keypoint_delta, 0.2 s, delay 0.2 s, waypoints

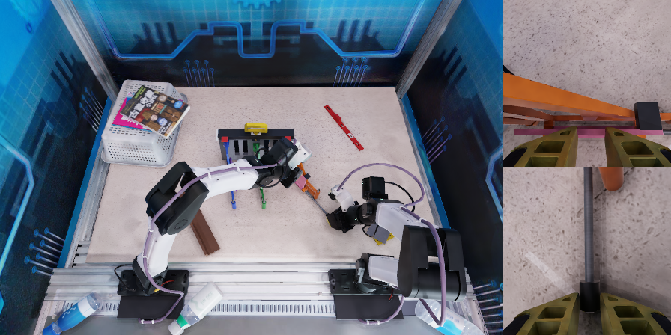R 249 953 348, -48 84 24, 76 26 59, 13. L 129 881 489, 53 73 43, 62 1 -78, 17. Camera 970, -1 87 49, 100 1 0

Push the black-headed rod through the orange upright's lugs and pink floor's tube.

R500499507503500500495498495 L500499500490502513509501488
